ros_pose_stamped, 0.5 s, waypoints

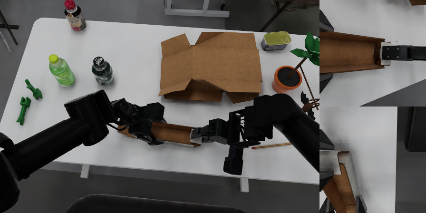R 413 -88 41, 1 60 -80, 1 80 60, 35. L 412 39 24, -1 -67 -74, -100 1 0, 63. Camera 140 4 896, 39 6 -92, 15 -99 0
right_pose: {position: {x: 0.4126, y: -0.0878, z: 0.0414}, orientation: {x: 0.006, y: 0.949, z: 0.315, w: 0.002}}
right_gripper: {position: 0.0346}
left_pose: {position: {x: 0.4123, y: 0.0389, z: 0.0242}, orientation: {x: 0.657, y: -0.663, z: 0.252, w: 0.254}}
left_gripper: {position: 0.0626}

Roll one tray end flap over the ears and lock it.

right_pose: {position: {x: 0.4104, y: -0.0737, z: 0.0349}, orientation: {x: 0.003, y: 0.990, z: 0.142, w: -0.001}}
right_gripper: {position: 0.0343}
left_pose: {position: {x: 0.4121, y: 0.0388, z: 0.0237}, orientation: {x: 0.658, y: -0.663, z: 0.252, w: 0.253}}
left_gripper: {position: 0.0630}
